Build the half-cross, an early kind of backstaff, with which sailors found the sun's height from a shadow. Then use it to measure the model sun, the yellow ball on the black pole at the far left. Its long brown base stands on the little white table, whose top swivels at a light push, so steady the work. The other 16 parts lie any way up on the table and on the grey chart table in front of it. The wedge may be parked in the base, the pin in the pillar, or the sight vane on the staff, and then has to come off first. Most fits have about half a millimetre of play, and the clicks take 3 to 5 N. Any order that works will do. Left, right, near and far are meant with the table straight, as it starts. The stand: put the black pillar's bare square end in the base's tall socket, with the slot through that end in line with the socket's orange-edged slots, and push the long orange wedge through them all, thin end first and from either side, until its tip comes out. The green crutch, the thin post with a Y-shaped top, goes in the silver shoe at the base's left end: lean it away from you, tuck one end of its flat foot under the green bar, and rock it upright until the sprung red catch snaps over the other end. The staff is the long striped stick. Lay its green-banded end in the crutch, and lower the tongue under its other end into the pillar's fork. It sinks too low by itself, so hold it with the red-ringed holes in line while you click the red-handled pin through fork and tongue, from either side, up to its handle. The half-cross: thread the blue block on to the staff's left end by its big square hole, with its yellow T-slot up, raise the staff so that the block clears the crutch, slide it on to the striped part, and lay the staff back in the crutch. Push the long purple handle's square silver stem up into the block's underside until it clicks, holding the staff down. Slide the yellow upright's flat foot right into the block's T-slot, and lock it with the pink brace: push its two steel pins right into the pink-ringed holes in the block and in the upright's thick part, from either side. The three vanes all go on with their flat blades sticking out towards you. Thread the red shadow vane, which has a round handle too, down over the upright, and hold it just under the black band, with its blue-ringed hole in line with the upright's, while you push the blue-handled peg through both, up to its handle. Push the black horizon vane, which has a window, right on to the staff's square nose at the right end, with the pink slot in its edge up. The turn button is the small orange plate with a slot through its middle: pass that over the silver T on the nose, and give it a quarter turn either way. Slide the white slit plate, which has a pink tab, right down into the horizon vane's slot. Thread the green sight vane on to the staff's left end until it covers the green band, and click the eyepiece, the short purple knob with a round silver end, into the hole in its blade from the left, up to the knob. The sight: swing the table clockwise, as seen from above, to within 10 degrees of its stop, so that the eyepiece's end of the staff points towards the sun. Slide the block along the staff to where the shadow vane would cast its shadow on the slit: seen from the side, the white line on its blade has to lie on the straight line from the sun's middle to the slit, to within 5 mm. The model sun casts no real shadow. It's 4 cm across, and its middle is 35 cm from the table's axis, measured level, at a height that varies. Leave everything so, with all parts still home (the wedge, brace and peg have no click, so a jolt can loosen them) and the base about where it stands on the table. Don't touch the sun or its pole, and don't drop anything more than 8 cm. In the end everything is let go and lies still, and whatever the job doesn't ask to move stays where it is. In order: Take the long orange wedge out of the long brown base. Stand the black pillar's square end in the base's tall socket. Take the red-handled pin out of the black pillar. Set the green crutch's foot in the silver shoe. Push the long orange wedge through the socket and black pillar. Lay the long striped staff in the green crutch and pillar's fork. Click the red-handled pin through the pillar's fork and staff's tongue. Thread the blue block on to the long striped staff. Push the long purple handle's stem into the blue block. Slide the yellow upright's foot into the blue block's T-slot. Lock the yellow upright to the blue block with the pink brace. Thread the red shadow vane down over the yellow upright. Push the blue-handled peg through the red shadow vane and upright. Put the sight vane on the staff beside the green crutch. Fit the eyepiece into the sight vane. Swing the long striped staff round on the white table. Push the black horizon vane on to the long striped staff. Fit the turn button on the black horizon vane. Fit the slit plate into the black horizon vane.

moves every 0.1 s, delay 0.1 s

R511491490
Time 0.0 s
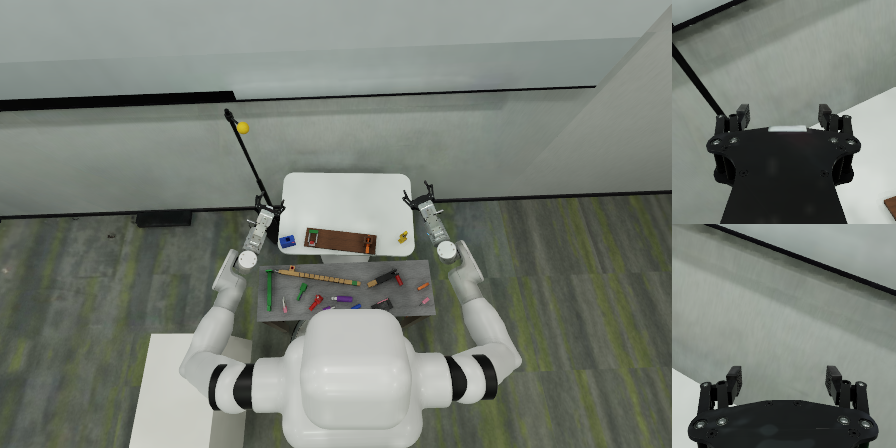C568 R564770394472509596410533471071e605746253 L436777388522516596410465527071e404746248

R521482480
R525482475500499507460
R520486473499498514460
R517491472497499517466
R514492472496499517486
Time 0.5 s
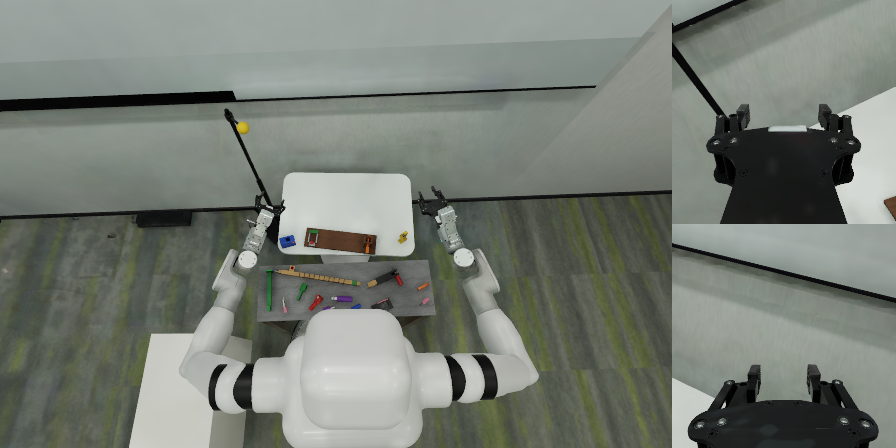C568 R574761383469504595406516469030e611742243 L436777388522516596410465527071e404746248

R509496471494498517495
R506499470492498516500
R502503469490499515500
R498505468489499514500
R492510468487499512500
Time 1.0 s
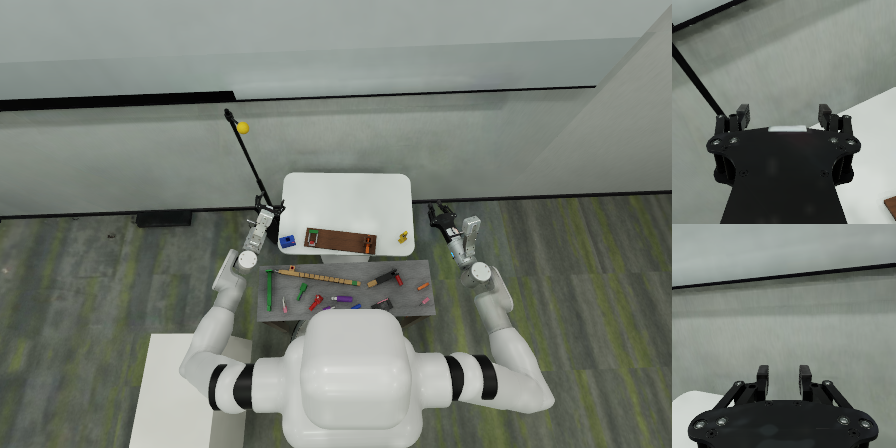C568 R576760369466508594407482468026e615736231 L436777388522516596410465527071e404746248

R489514468485499510500
R485518470483499507500
R482521472483500505500
R487513482489500503500
R485515485490500501500
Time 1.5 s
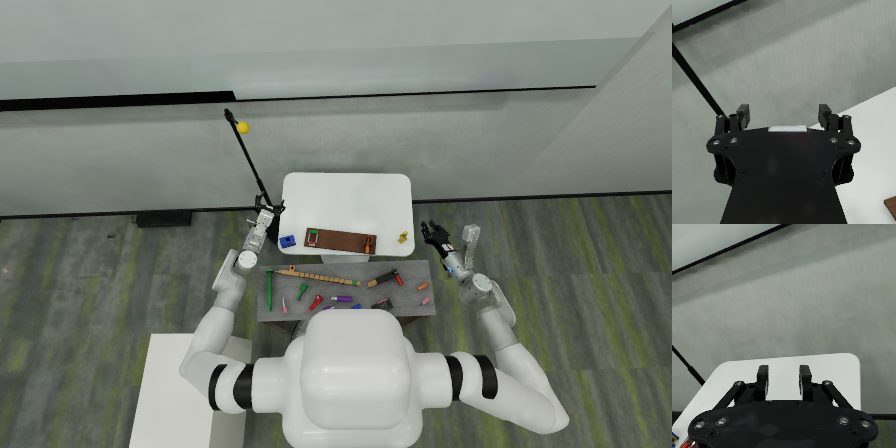C568 R569768356463527589411463475026e617732223 L436777388522516596410465527071e404746248

R482520485487501499500
R480518485488500499500
R479518488489500498500
R477522490488501496500
R478517492490501497500
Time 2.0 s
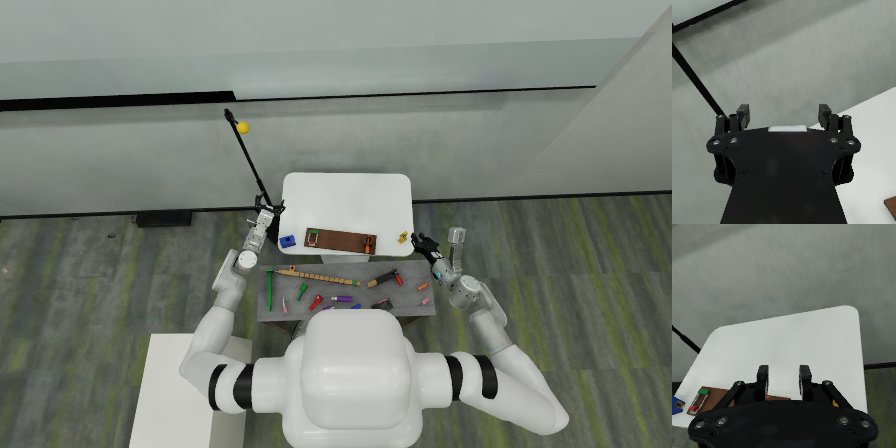C568 R561780349468549581408463486026e616733223 L436777388522516596410465527071e404746248

R478516495491501497500
R477522495490502494500
R476520496491502495500
R475519499492502495500
R475523500492503493500
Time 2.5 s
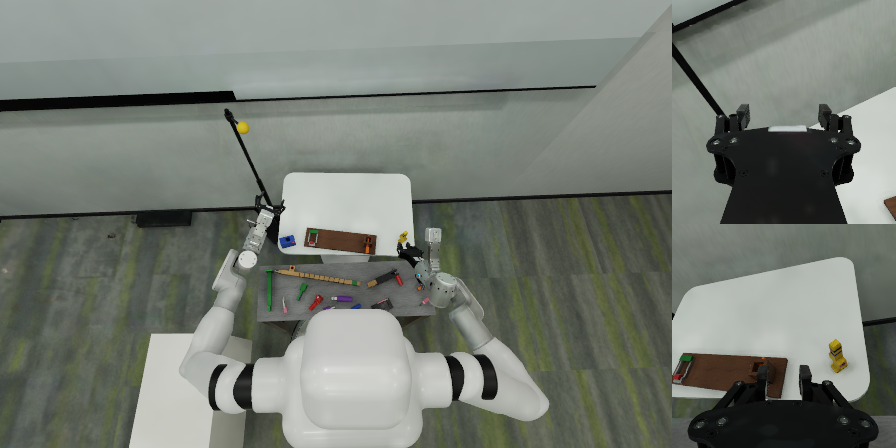C568 R552791346478566572404472496026e609742230 L436777388522516596410465527071e404746248

R476521501493502493500
R475521503493503493500
R476524504493504492500
R474523503493503493500
R475524504494503492500
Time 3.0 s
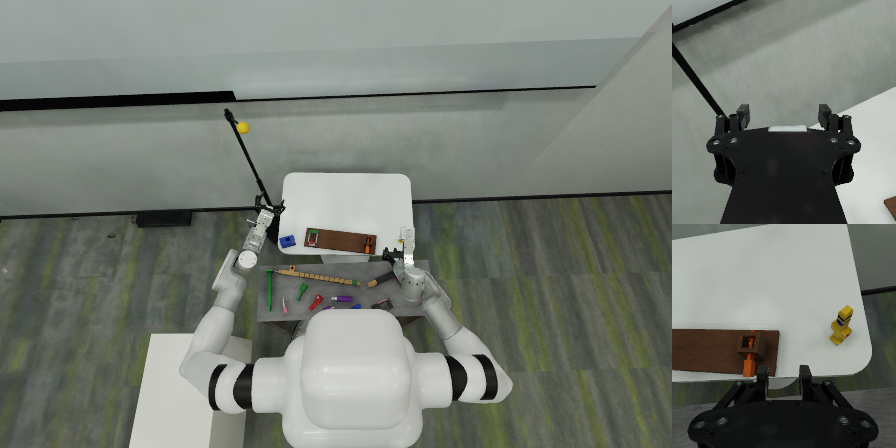C568 R542804345493578563401487505026e594754239 L436777388522516596410465527071e404746248

R475526506494504491500
R474525505494504492500
R476522507496502496500
R479520506
R485517506499501499500
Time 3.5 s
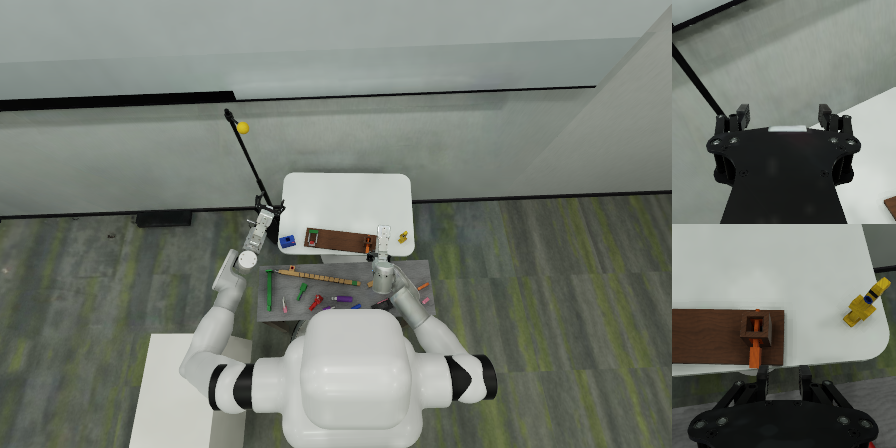C568 R532817348506582556401499511026e579760248 L436777388522516596410465527071e404746248

R488514504
R489511504
R493508503
R494506502
R495506502e492501501
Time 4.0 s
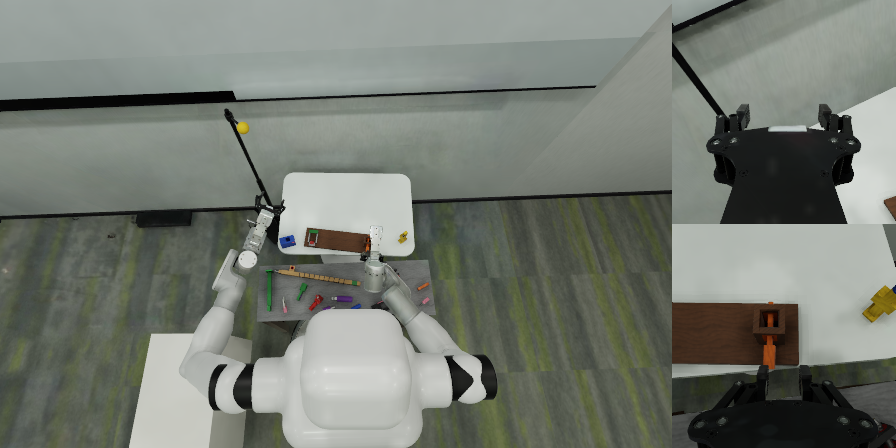C568 R528822349507583556401501512026e575761250 L436777388522516596410465527071e404746248

R494506502
R495507501
R496507502
R495505502
R496502502
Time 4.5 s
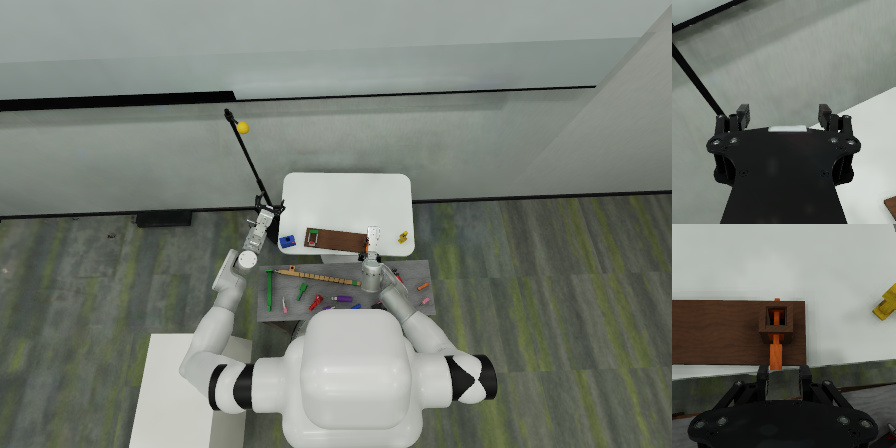C568 R526826350507583556401501512026e573761251 L436777388522516596410465527071e404746248

R498500501
hold
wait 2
R498505505
R498510508500500499500
R498511509
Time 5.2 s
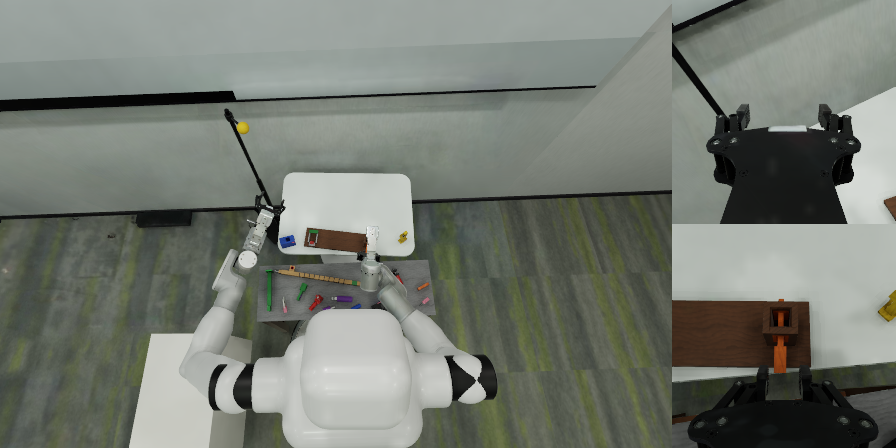C568 R525828351507583556401501512026e572761252 L436777388522516596410465527071e404746248

R498506506
R499505505
R500506504
R500506505e504498509
R500504504e504498509
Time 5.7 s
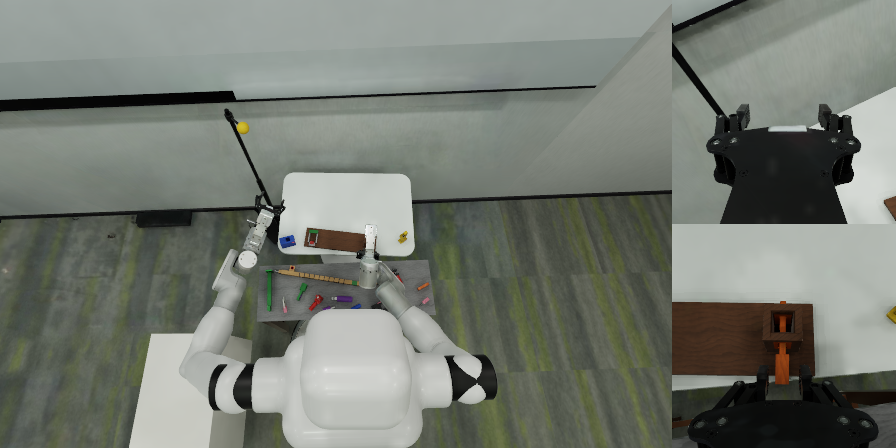C568 R524831354507583555401500512026e570761255 L436777388522516596410465527071e404746248

R503504505
R502506504
R501505503
R500502502500499500474
R499500501500499500474
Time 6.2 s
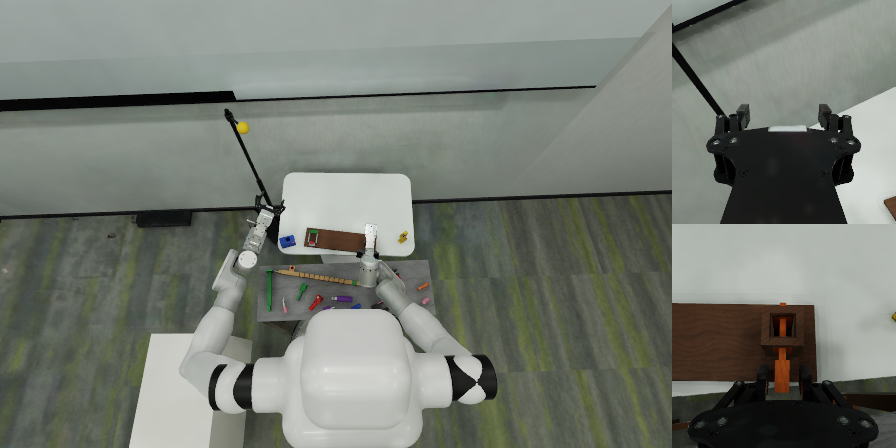C568 R525833355507583556401501511015e571760258 L436777388522516596410465527071e404746248

R501500500500500500485
R500500500500500500489
R500500500500500500489
R500500500500500500489
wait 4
R500500497
R500500494
R500500492
R499501491
